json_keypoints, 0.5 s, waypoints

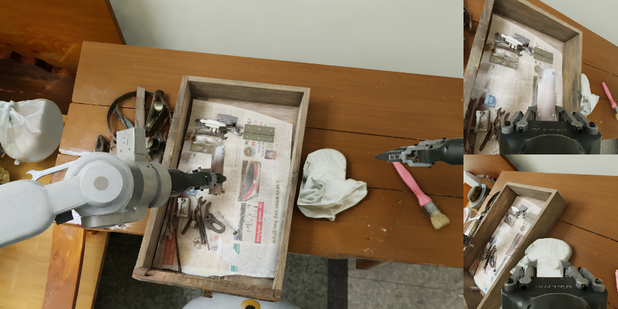R 432 -213 162, 16 68 -72, 49 -68 -54, 36. L 343 123 150, 36 -49 -79, 5 -84 54, 32. Camera 89 61 951, 36 4 -93, 12 -99 0
{"right": {"points": [412.4, -294.0, 248.2, 417.9, -193.4, 177.2, 445.4, -231.7, 147.2]}, "left": {"points": [300.1, 181.9, 244.9, 344.5, 100.9, 164.0, 342.2, 144.4, 135.8]}}

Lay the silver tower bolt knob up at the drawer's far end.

{"right": {"points": [430.1, -219.1, 218.8, 440.3, -96.9, 206.7, 463.1, -116.4, 159.2]}, "left": {"points": [339.6, 179.8, 213.0, 388.8, 76.1, 176.4, 391.7, 85.6, 159.0]}}
